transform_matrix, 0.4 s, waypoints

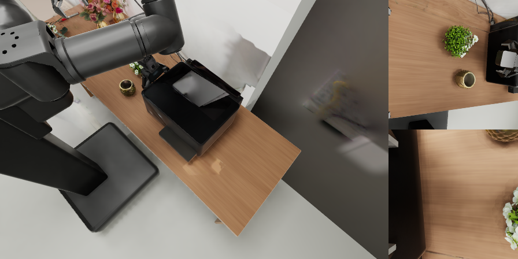R 353 -143 88, 17 -19 -97, 98 2 17, 107. L 285 289 258, 5 -59 -81, -100 -9 0, 107. Camera 12 -648 863, 33 27 -90, 69 -72 4
right matrix: 0.015 0.985 0.174 0.353 0.982 0.019 -0.189 -0.143 -0.189 0.174 -0.966 0.088; gripper: 0.107
left matrix: 0.070 -0.996 0.053 0.285 -0.804 -0.088 -0.588 0.289 0.590 -0.001 -0.807 0.258; gripper: 0.107

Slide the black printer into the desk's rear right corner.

right matrix: 0.019 0.985 0.173 0.355 0.974 0.021 -0.226 -0.176 -0.227 0.173 -0.959 0.089
left matrix: 0.071 -0.996 0.053 0.285 -0.805 -0.088 -0.587 0.289 0.589 -0.001 -0.808 0.258
